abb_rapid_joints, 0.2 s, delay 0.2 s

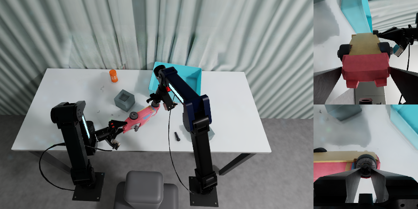R joints 24 128 110 -64 -12 166, 413 -29 172, 3 24 -97, 63 -76 -16, 18. L joints 9 124 11 87 66 124, 276 136 131, 50 -85 -17, -7 -24 97, 91. Camera -142 -32 1003, 54 0 -84, 4 -100 2
T_ROB_R: MoveAbsJ [24.3,128.4,110.1,-64.0,-11.8,166.1], vmax, fine, tool0;
T_ROB_R: g_MoveTo 18.0;
T_ROB_L: MoveAbsJ [9.0,124.1,11.3,87.3,66.2,124.0], vmax, fine, tool0;
T_ROB_L: g_MoveTo 91.0;

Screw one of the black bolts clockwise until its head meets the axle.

T_ROB_R: MoveAbsJ [24.5,129.0,110.8,-64.5,-11.3,176.9], vmax, fine, tool0;
T_ROB_R: g_MoveTo 0.0;
T_ROB_L: MoveAbsJ [9.0,124.1,11.3,87.4,66.6,124.1], vmax, fine, tool0;
T_ROB_L: g_MoveTo 52.6;
